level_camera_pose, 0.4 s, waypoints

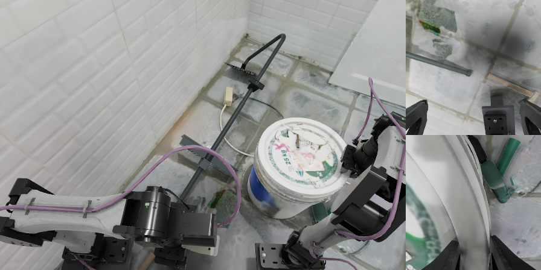R 478 717 327, 0 100 -1, 85 0 -53, 24. L -40 638 119, 15 98 10, -18 13 -98, 80. Camera 1077, 1 84 55, 100 -2 0
R619679332500600499585500447024 L490659280515598510482513402080

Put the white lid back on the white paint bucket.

R620682331499600499585501448000 L490659280515598509482512402080
